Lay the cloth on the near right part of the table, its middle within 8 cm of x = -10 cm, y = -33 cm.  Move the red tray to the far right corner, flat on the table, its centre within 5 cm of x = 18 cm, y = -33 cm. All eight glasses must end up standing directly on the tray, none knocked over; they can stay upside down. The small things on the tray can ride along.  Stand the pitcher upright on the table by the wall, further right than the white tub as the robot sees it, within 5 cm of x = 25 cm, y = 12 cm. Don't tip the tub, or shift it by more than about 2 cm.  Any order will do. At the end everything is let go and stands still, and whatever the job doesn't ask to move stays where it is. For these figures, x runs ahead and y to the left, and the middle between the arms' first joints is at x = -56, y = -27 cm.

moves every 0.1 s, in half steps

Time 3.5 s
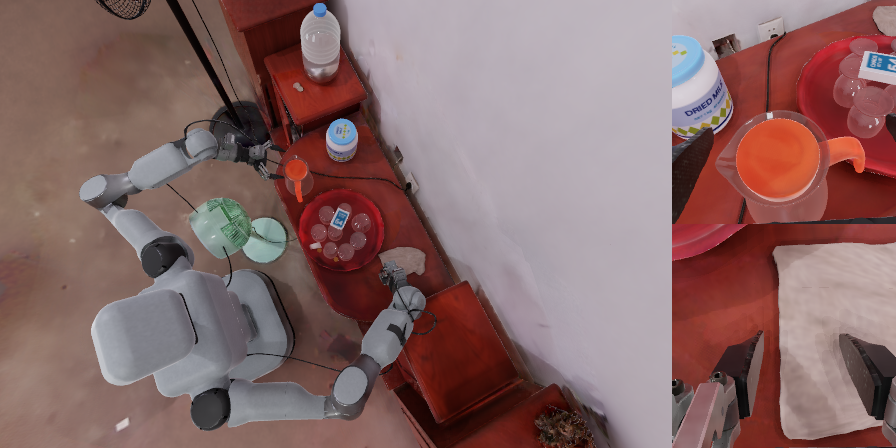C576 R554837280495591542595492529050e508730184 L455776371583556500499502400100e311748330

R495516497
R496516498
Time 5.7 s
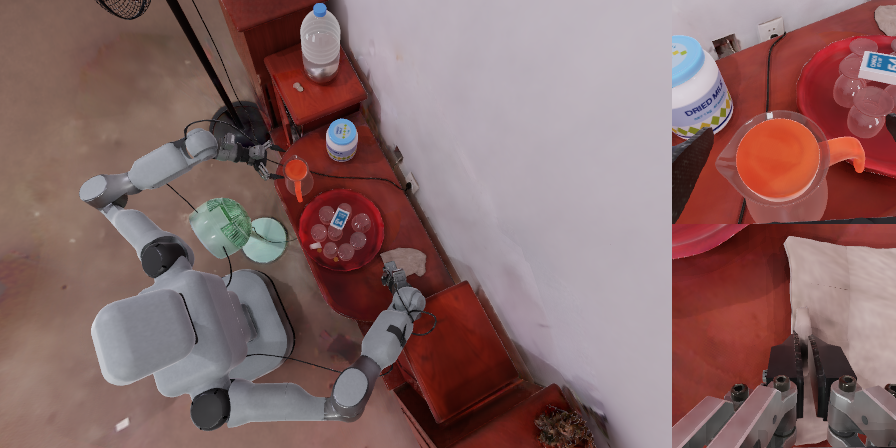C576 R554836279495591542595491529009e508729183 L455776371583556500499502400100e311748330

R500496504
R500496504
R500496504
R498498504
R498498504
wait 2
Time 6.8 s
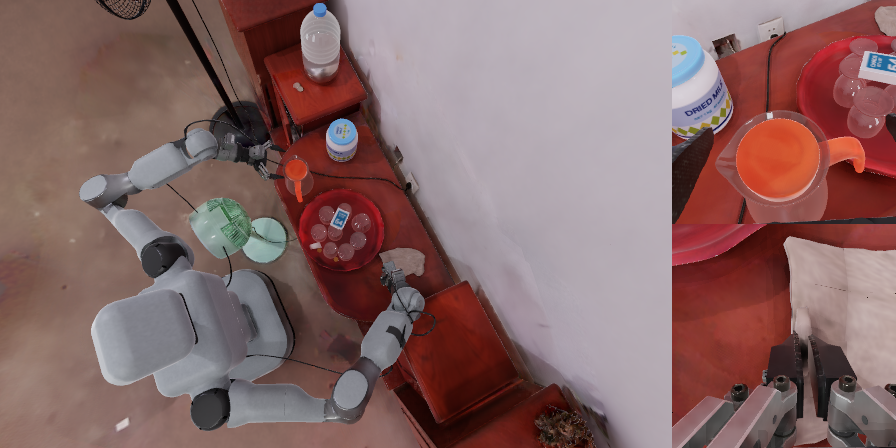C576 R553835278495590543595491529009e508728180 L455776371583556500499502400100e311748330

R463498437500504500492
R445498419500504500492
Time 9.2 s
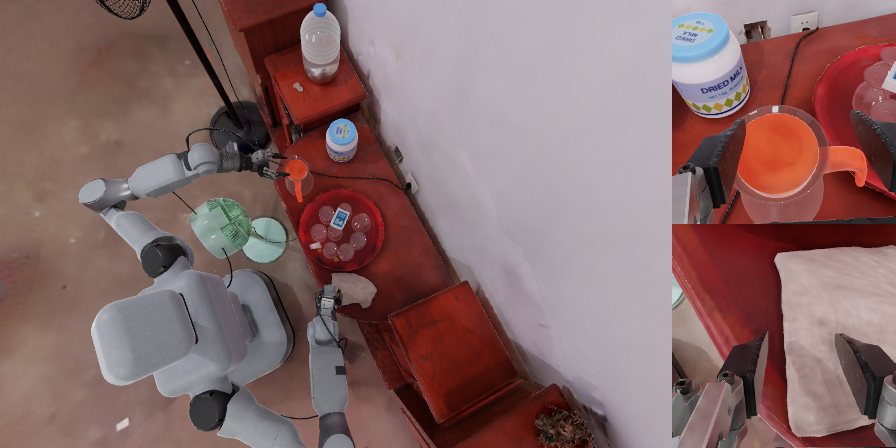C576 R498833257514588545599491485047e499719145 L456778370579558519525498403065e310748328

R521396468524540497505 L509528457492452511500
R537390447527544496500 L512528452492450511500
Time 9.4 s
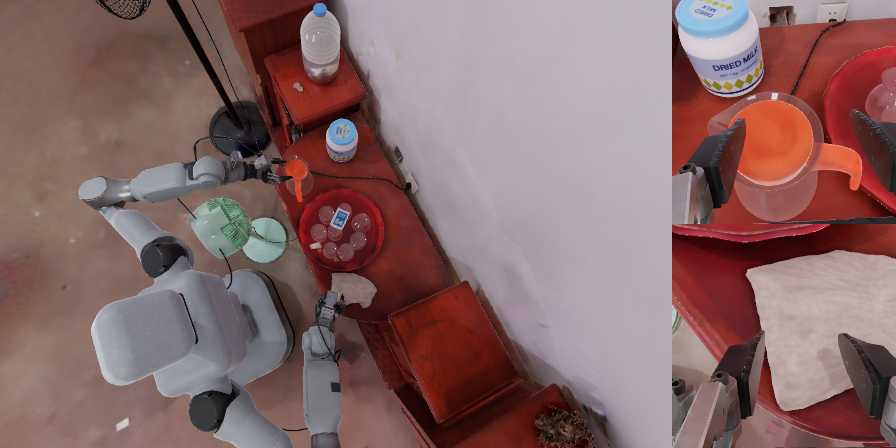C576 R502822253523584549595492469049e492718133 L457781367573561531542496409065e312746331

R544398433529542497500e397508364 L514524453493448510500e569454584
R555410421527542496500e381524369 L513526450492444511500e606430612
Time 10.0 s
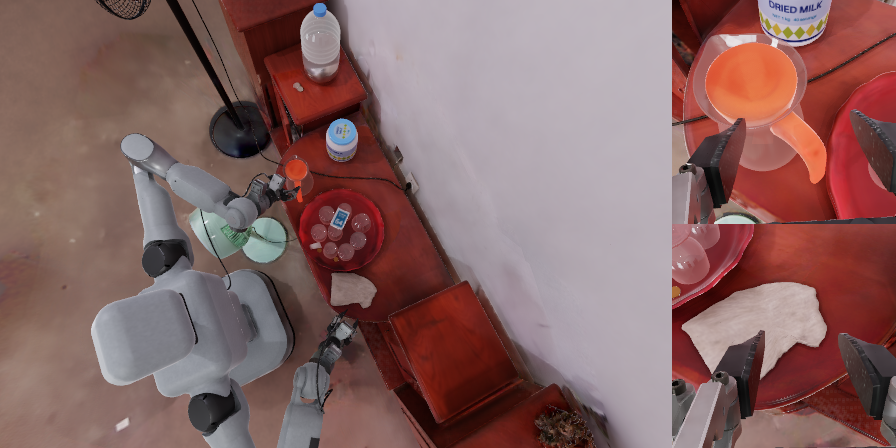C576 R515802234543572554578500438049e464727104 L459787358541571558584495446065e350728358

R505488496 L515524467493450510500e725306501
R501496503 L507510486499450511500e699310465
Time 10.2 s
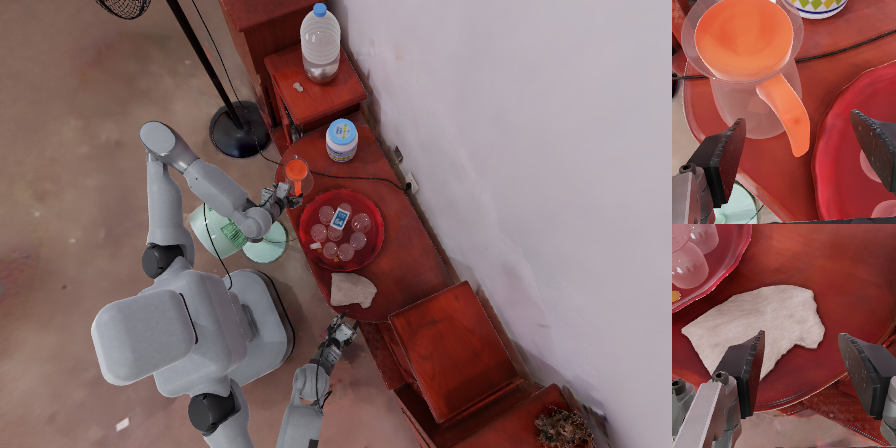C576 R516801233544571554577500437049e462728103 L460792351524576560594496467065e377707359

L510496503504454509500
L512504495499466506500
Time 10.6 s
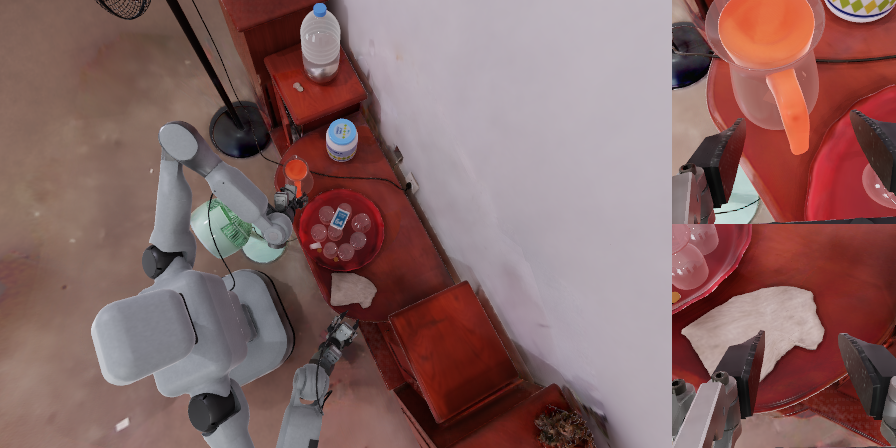C576 R516801233544571555577500437049e462728103 L462793350507577563599500488065e396694353

hold
hold
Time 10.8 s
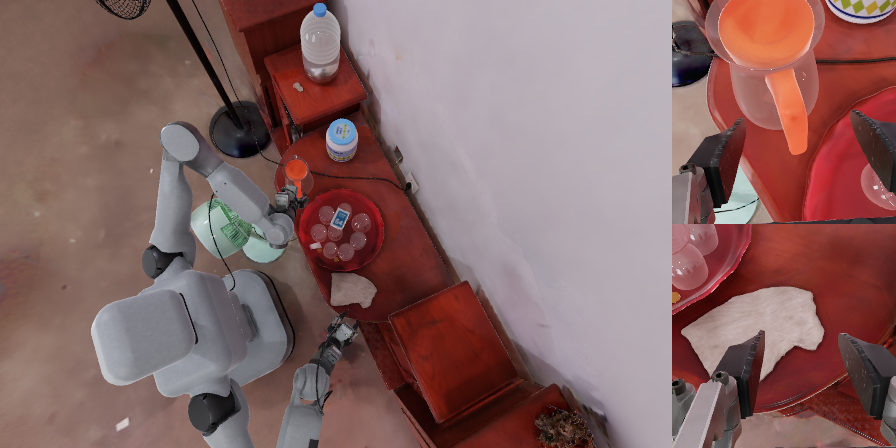C576 R516801233545571555577500437049e462728103 L462793350507577563599500489065e397693352

hold
hold
L500516513
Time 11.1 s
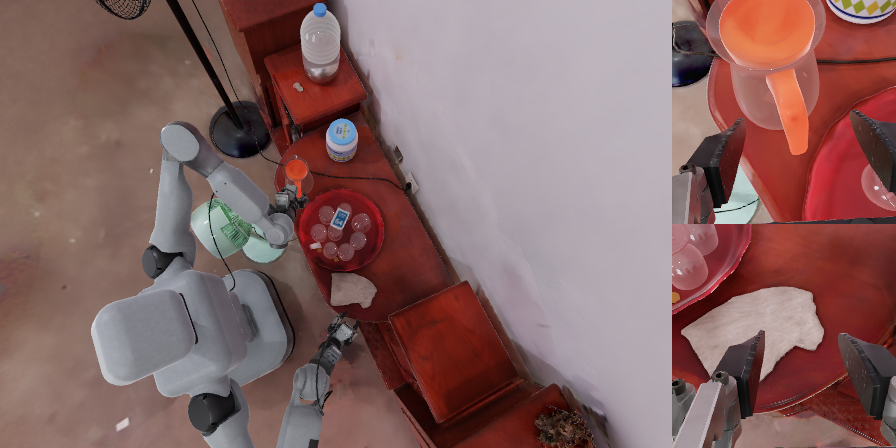C576 R516800233545571555577500437049e462728104 L462793350507577563599500489065e397693352

L499532527
L497546537
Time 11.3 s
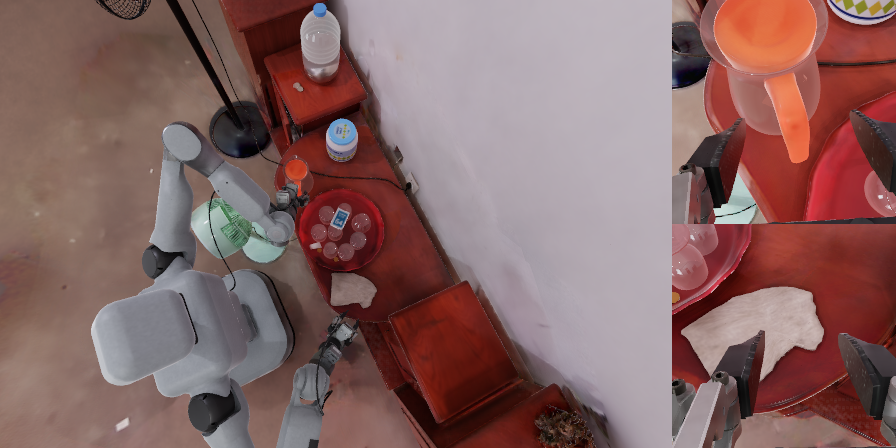C576 R516800233545571555577500437049e462728104 L462796353507577563599500489065e397695353

L495550540
L494548537
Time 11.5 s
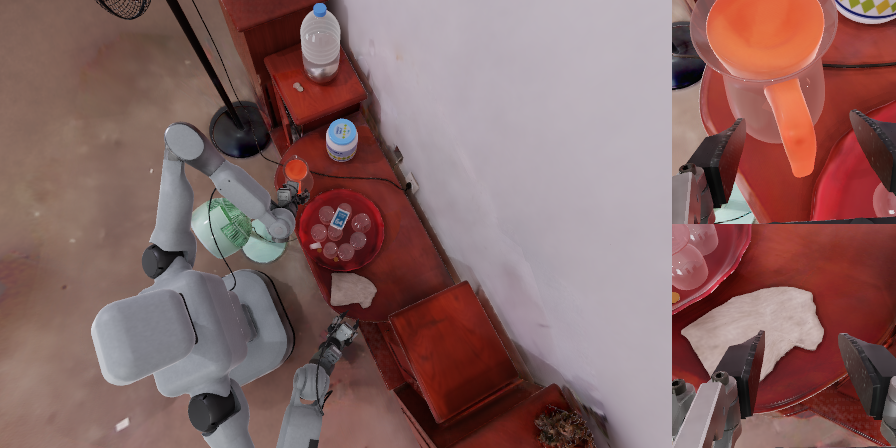C576 R516800233545571555577500437049e462728104 L462801357507577563599500489065e396698355

L493544535502500501500
L496526520502500501460
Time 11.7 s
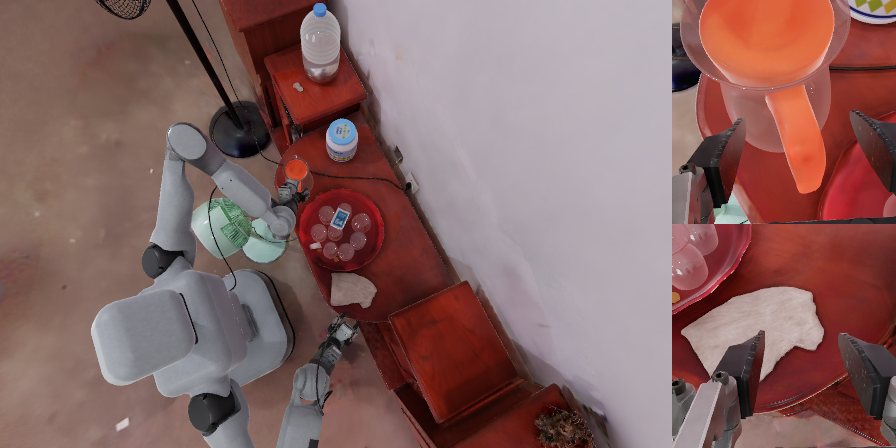C576 R516800233545571555577500437049e462728104 L461805360507577564599501489060e396700355

L496510507499500502460e494518508
L502500501500500500460e492514507
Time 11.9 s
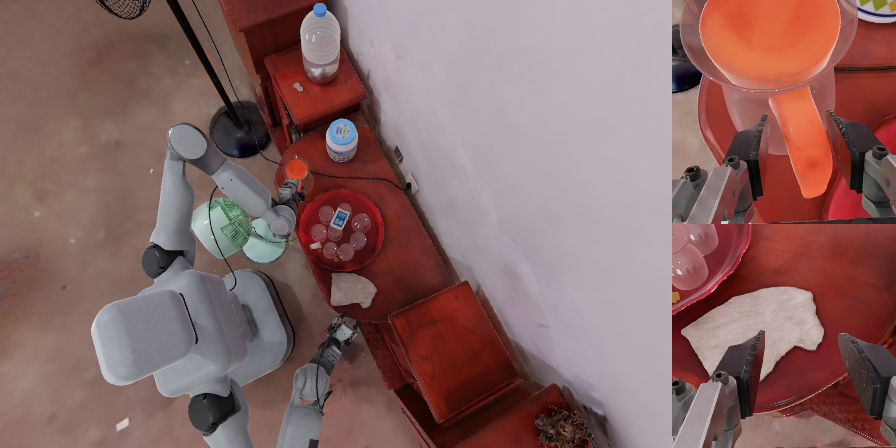C576 R516801233544571555577500437049e462728104 L461805361506577564599501489031e396701356

L501502498498500499464
L501502498498500499473
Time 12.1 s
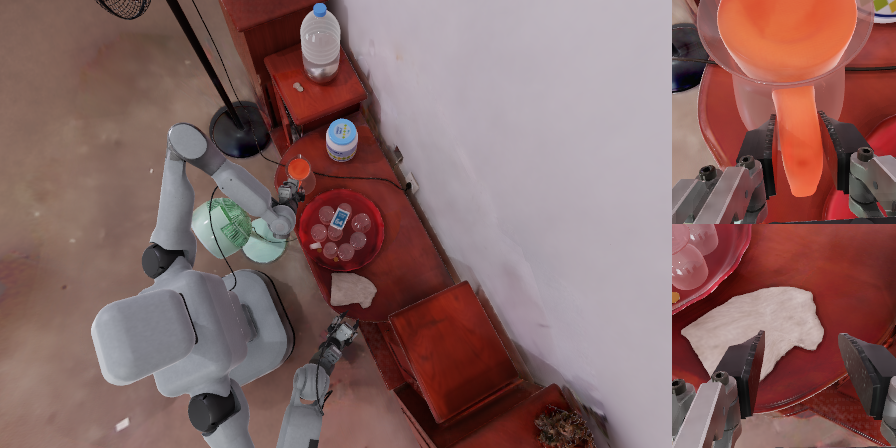C576 R516801233544571555577500437049e462728104 L461805361506577564599501489025e395702356

L501502498500500500475
L501502498500500500475
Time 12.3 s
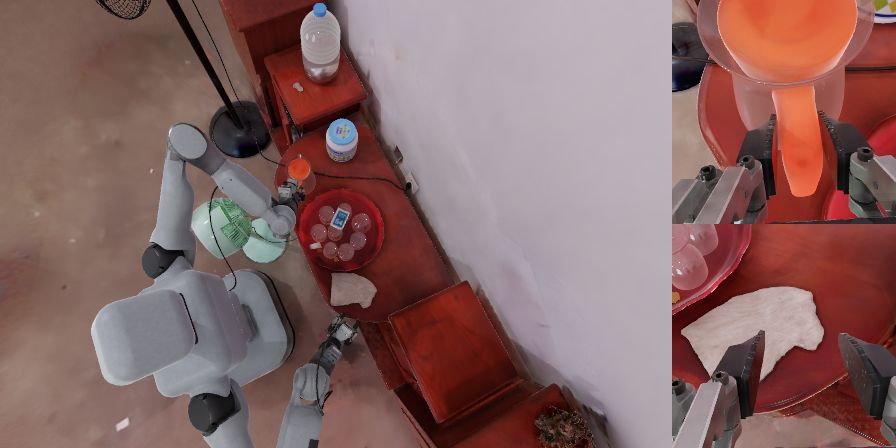C576 R516801233544571555577500437049e462728104 L461805361506577564599501489025e395702356

L501502498500500500475
L500492500
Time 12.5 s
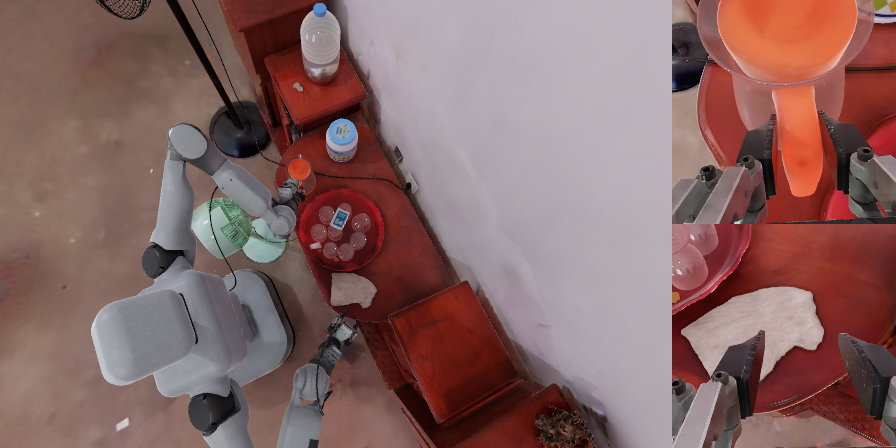C576 R516801233544571555577500437049e462728104 L461805361506577564599501489025e395702356

L500482500
L500472500
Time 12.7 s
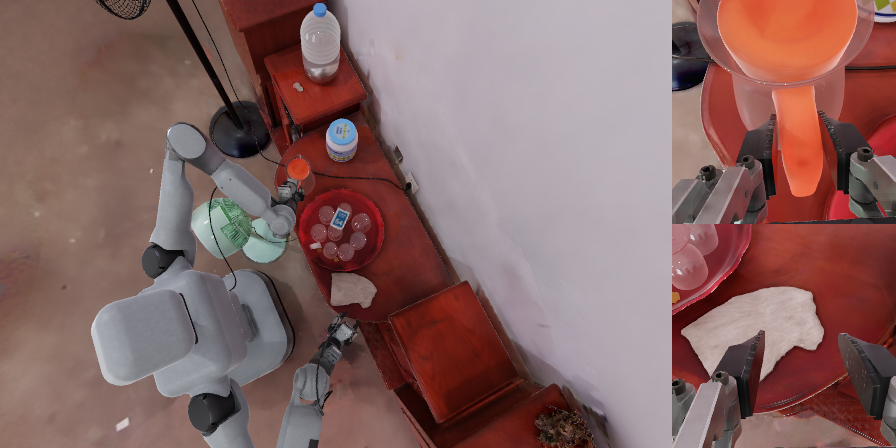C576 R516801233544571555577500437049e462728104 L461804361506577564599502489025e394701356

L504468500
L504478500
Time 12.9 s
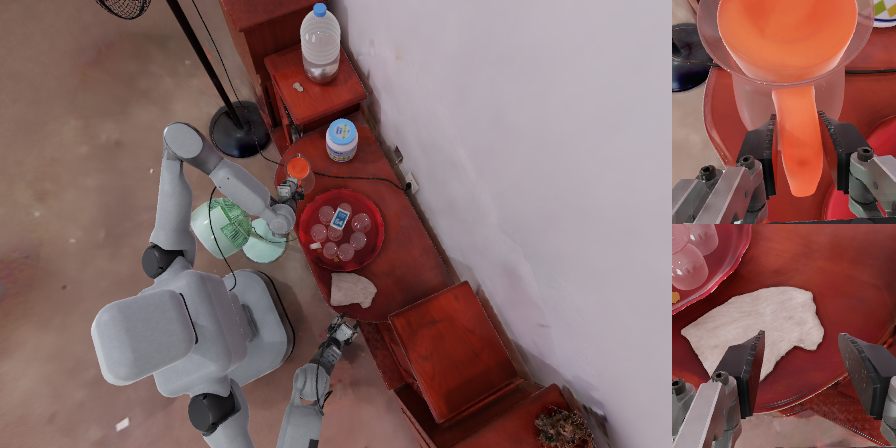C576 R516801233544571555577500437049e462728104 L461802361506577564599501489025e393700356

L504488502
L502494501
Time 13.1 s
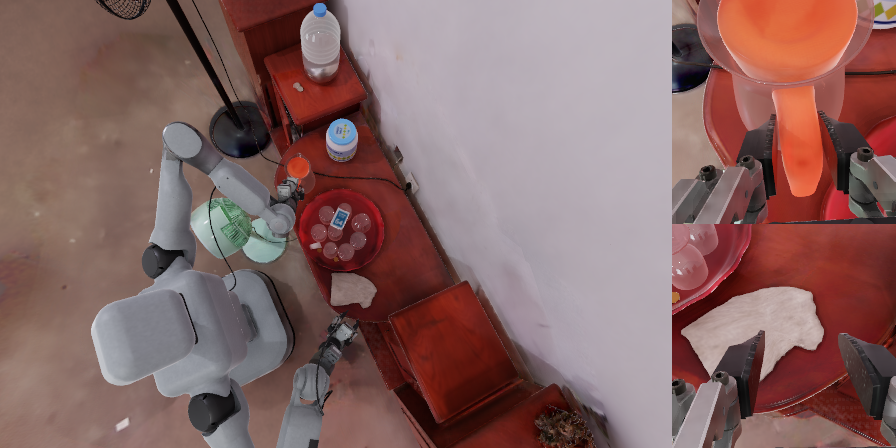C576 R516801233544571555577500437049e462728104 L461801361506577564599501489025e393700356

L502494501
L502494501
L502494501
L502496501
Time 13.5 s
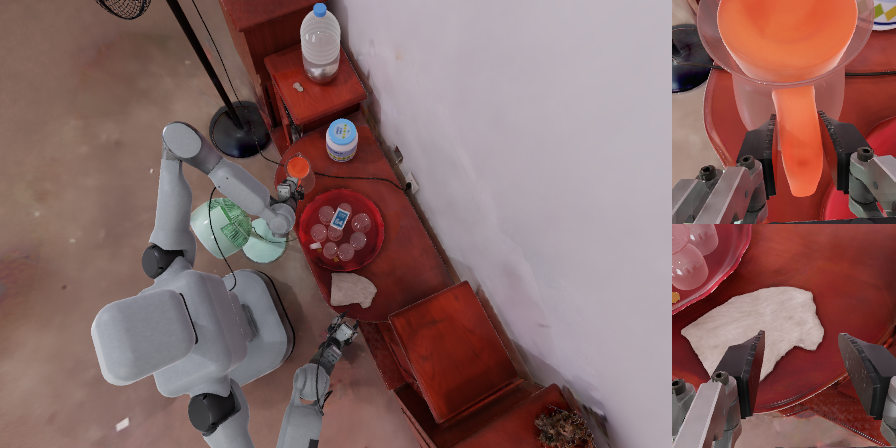C576 R516801233544571555577500437049e462728104 L461801361506577564599501489025e393700356

hold
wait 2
L515486501500506500490
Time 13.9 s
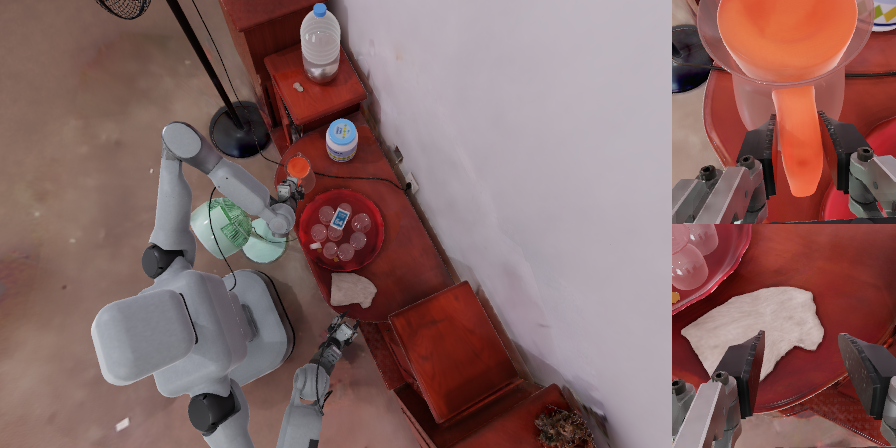C576 R516801233544571555577500437049e462728104 L461800361506577564599502488025e393700356

L529470504500510500490
L565458509499516497490
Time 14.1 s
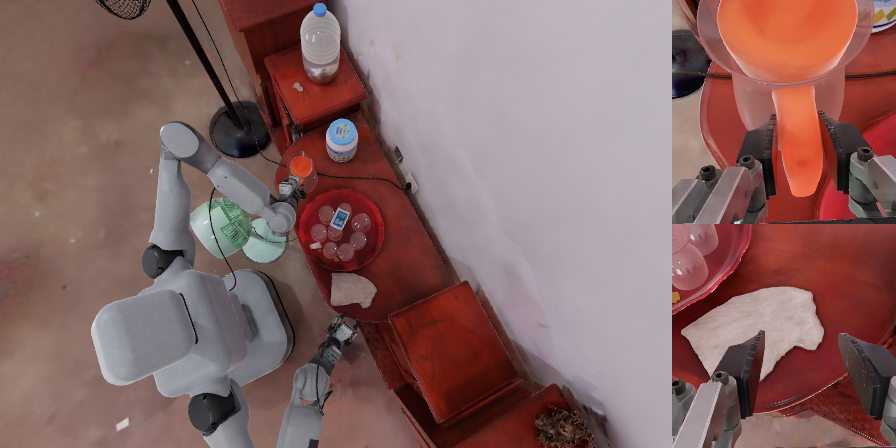C576 R516801233544571555577500437049e462728104 L465797361509577563599502483025e392699356

L593456513499520497490
L611470516502522496490
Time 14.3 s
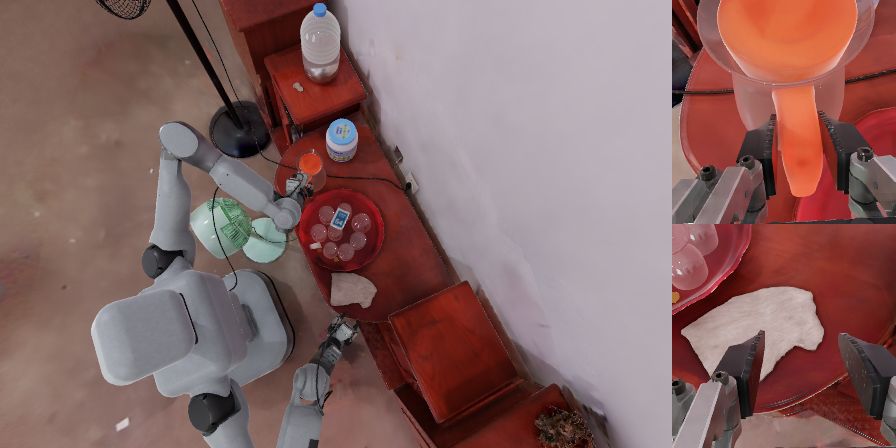C576 R516801233544571555577500437049e462728104 L475793362515577562597501476025e394698355

L616486516502522496490
L614500515500522500490
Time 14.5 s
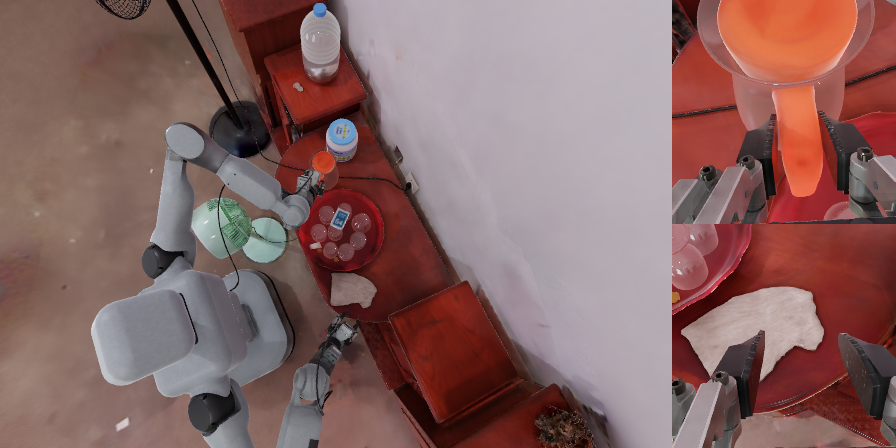C576 R516801233544571555577500437049e462728104 L486792363520577561594501467025e399698354

L614500515500522500490
L616500516501522498490e547532497
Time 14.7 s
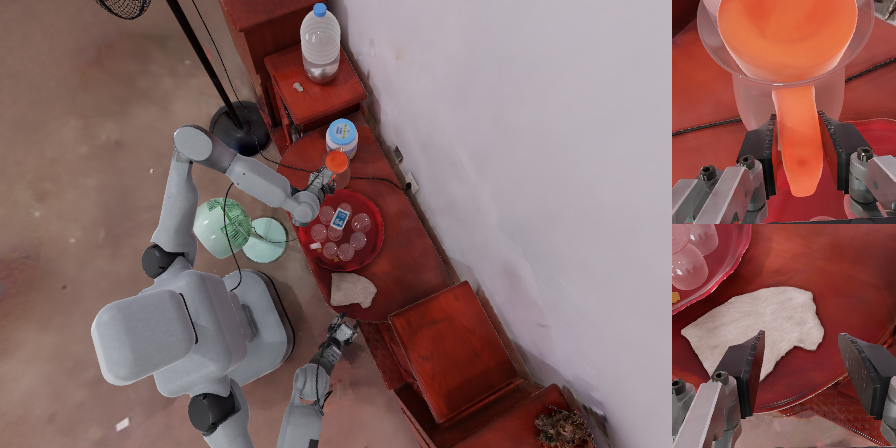C576 R516801233544571555577500437049e462728104 L498792365526577559591501459025e403699353

L613500517501522498490e545542501
L612506523498522499490
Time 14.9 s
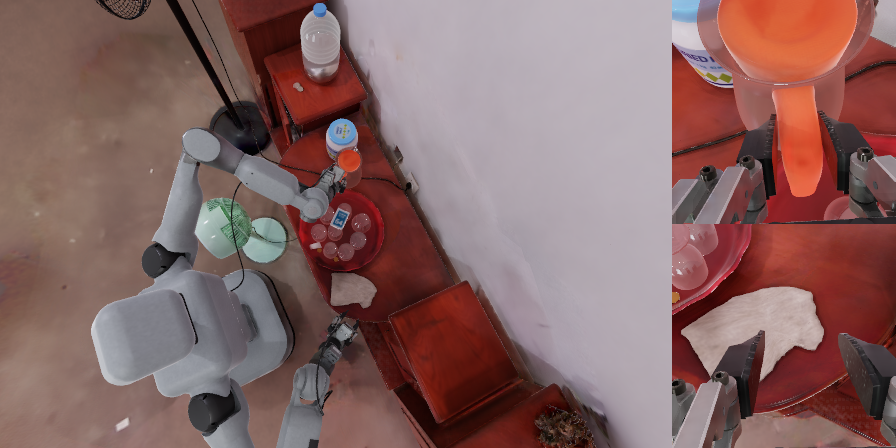C576 R516801233544571555577500437049e462728104 L509792366531577556587501451025e407703353

L611506534498524499490
L595508564501522498490
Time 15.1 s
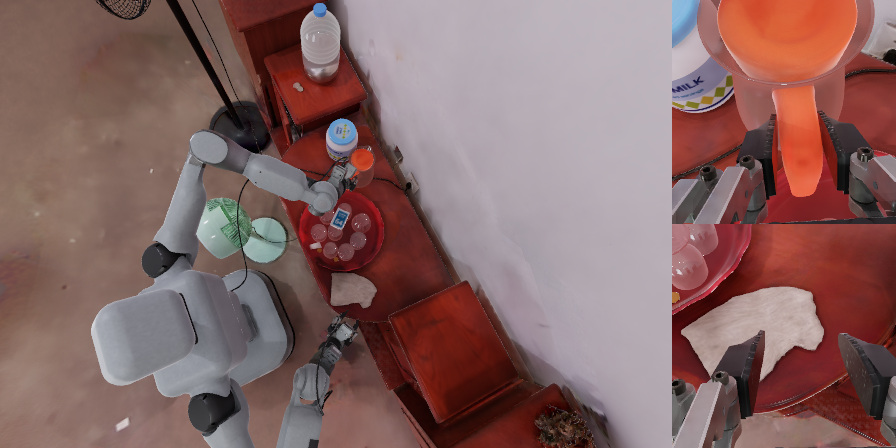C576 R516801233544571555577500437049e462728104 L521793369536577553582501442025e411705352

L580510585501520498490e511544508
L557516602500518500490e502546513
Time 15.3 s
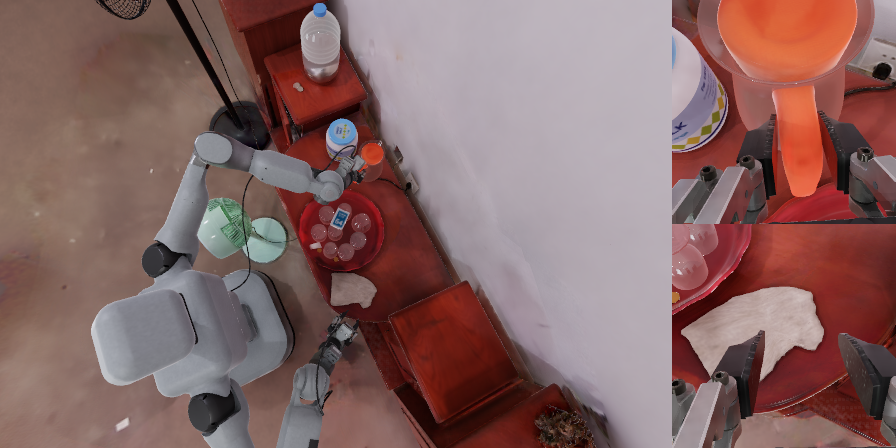C576 R516801233544571555577500437049e462728104 L528794377541577550576501435025e412708353

L546520606498516499490
L529528586500510500490
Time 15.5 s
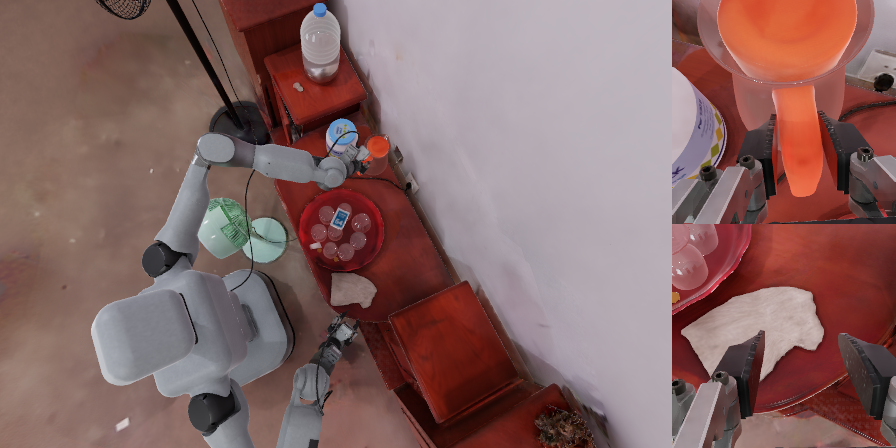C576 R516801233544571555577500437049e462728104 L533796387544577547572501431025e412712354

L517538563500506500490
L509544525
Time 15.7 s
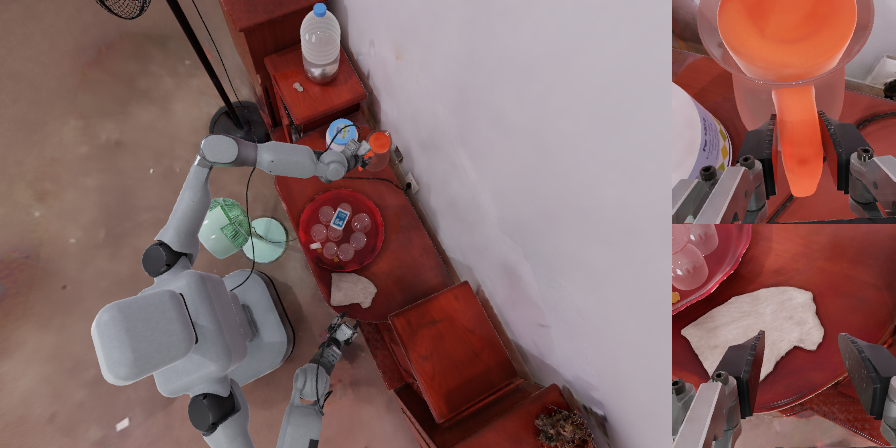C576 R516801233544571555577500437049e462728104 L534799392545577546571501429025e413714354

L502542510
L503532499
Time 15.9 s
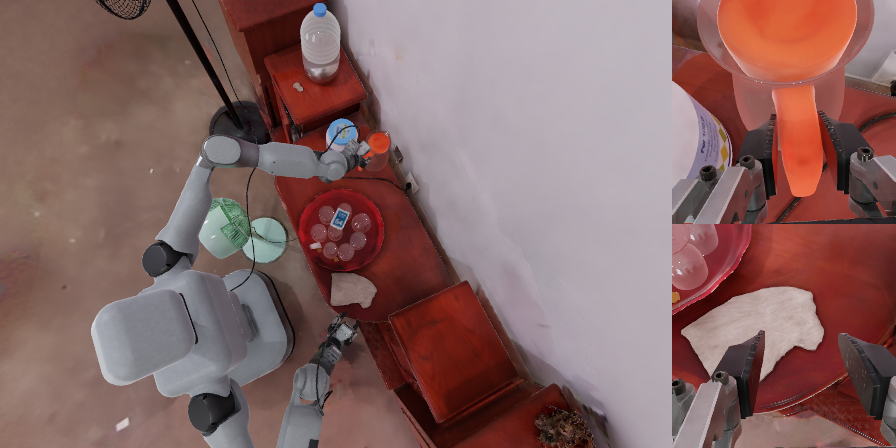C576 R516801233544571555577500437049e462728104 L534803392545577546571501429025e414715354

L501524498
L502512501
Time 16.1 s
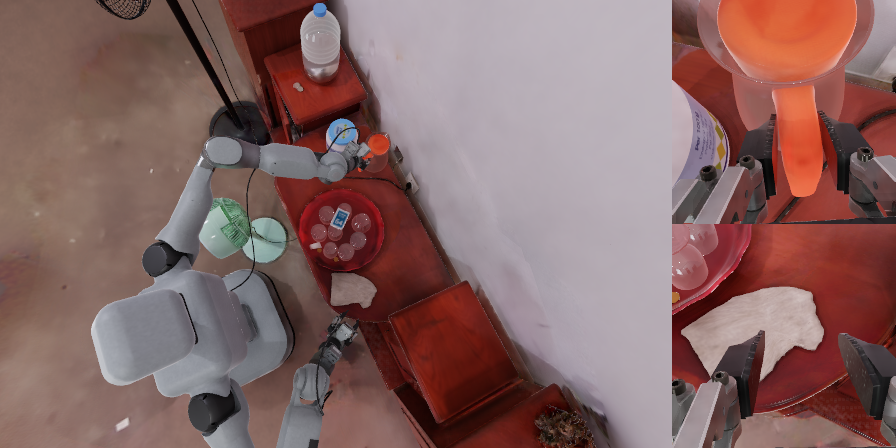C576 R516801233544571555577500437049e462728104 L534805392545577546571501429025e414716354

L502506501
hold
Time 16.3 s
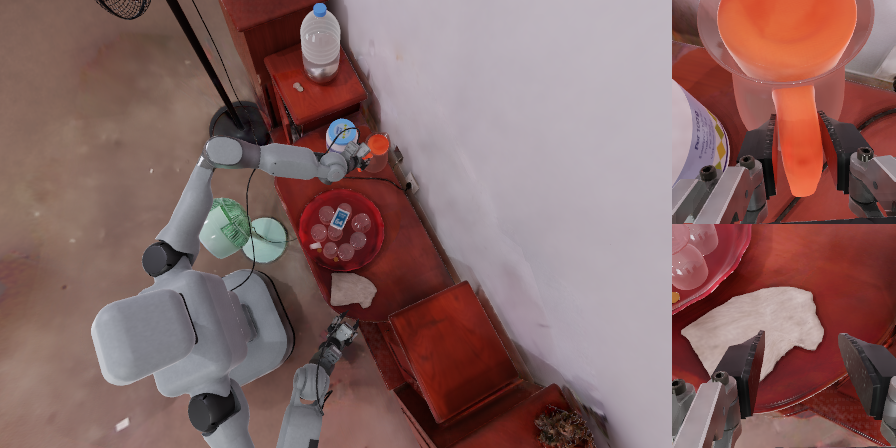C576 R516801233544571555577500437049e462728104 L534805392545577546571501429025e414716354

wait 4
L500500500500500500525
L501500498500500500525
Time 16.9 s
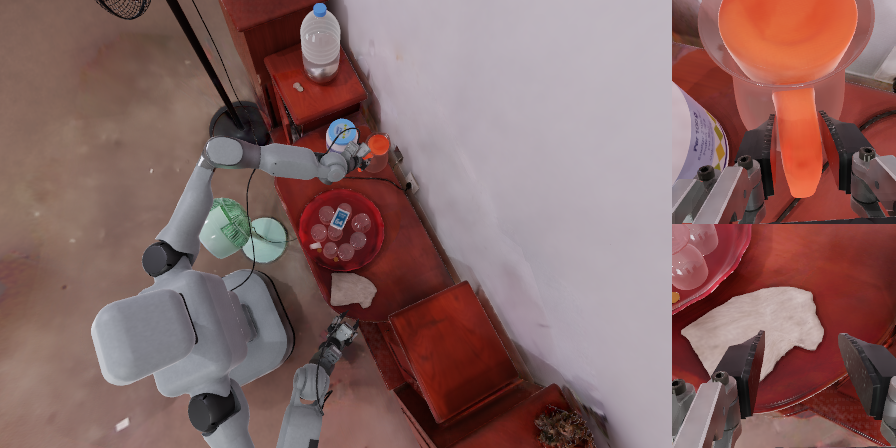C576 R516801233544571555577500437049e462728104 L534805392545577546571501429026e415716354

L501500498500500500522
L501500498500500500507
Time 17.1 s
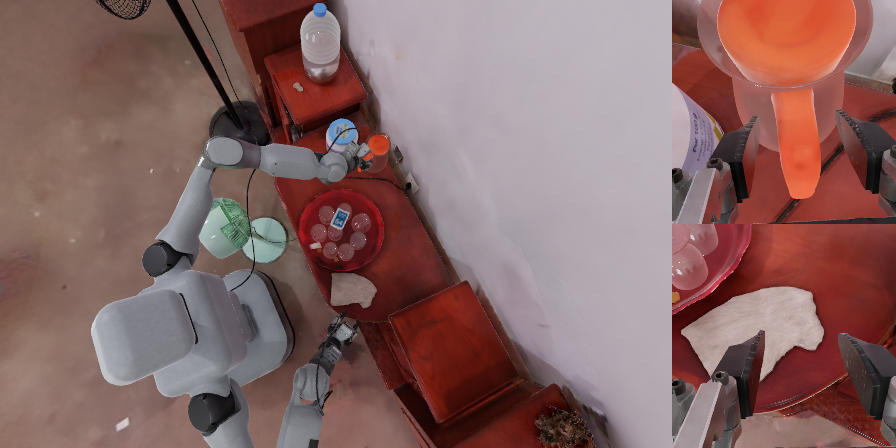C576 R516801233544571555577500437049e462728104 L534805392545577546571501429048e415716354

hold
hold
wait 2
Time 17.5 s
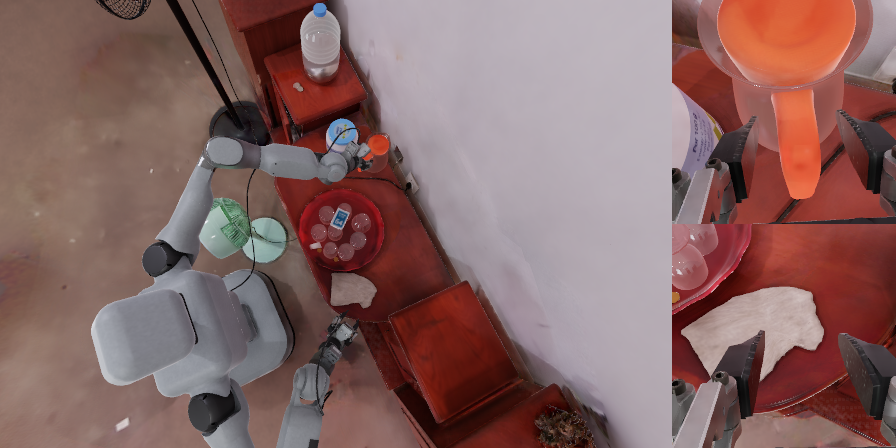C576 R516801233544571555577500437049e462728104 L534805392545577546571501429049e414716354

L487480486500500500521
L473458474500500500521
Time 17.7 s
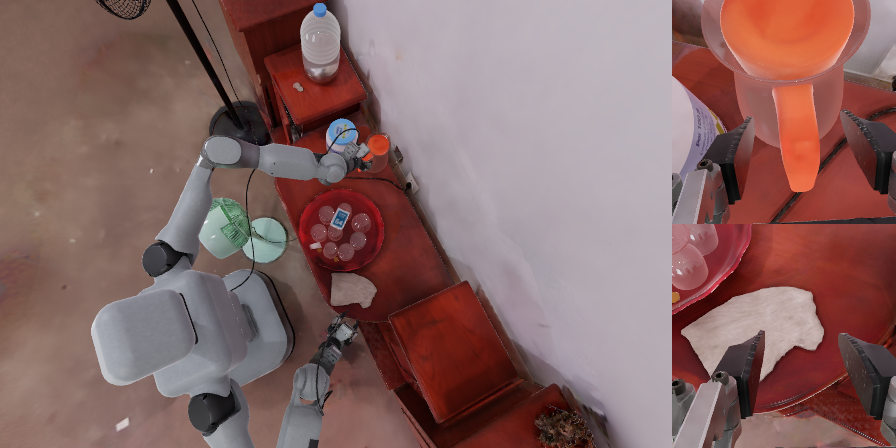C576 R516801233544571555577500437049e462728104 L533803391545577546571501430060e412715354

L447438450499506502515
L425434431498514504500
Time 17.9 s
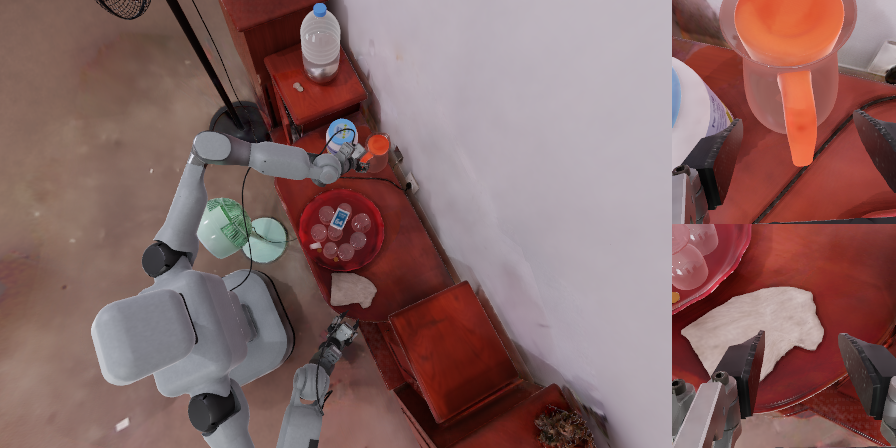C576 R516801233544571555577500437049e462728104 L527797386545577545569502428069e406711356

L402466419498528508531
L389500419497536510531
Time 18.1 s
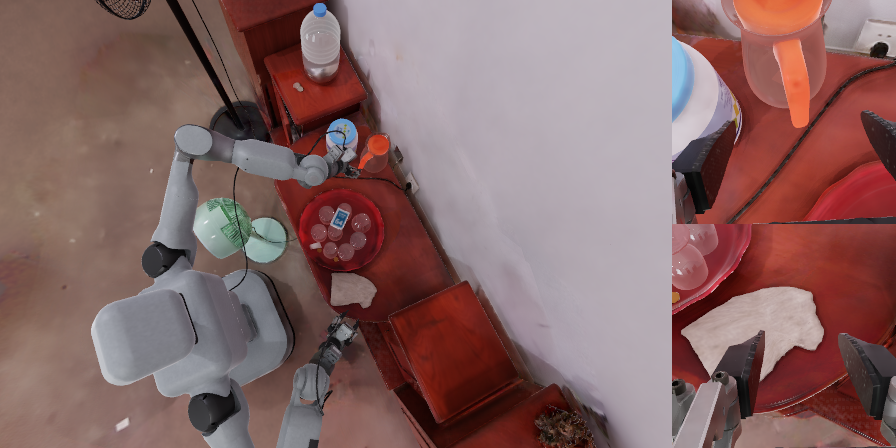C576 R516801233544571555577500437049e462728104 L517793379547578540561503421085e394709359

L379522416495540513522
L380518414495540513506
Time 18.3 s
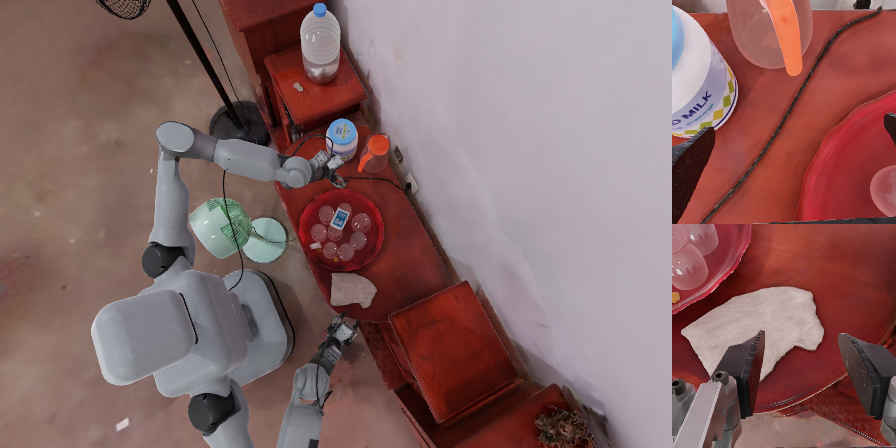C576 R516801233544571555577500437049e462728104 L505795371548581532549505413099e381711360

L385514414495540513500
L384514416496538512500
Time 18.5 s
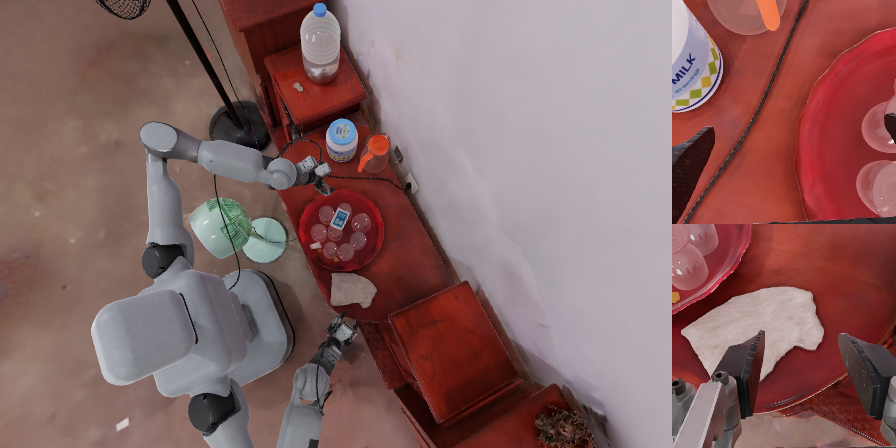C576 R516801233544571555577500437049e462728104 L493797363548584525536507407099e368714361

L384514416496538512500
L385514414493538512500
